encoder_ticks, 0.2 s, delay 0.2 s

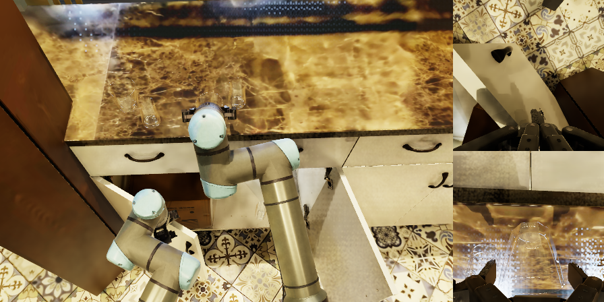R joints 103 -88 60 -108 -99 8, 585 26 68, 72 1 -70, -2 100 0, 87. L joints 62 -119 110 -89 -82 -47, 360 203 -239, 18 7 -98, -35 94 0, 0. Camera -41 -1 860, 52 -2 -85, -4 -100 -1
3214,1042,2736,821,925,2145,87,2757,699,3294,1037,1113,1514,0

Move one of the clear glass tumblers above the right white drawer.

3210,1053,2751,794,929,2141,84,2738,718,3296,990,1131,1537,0
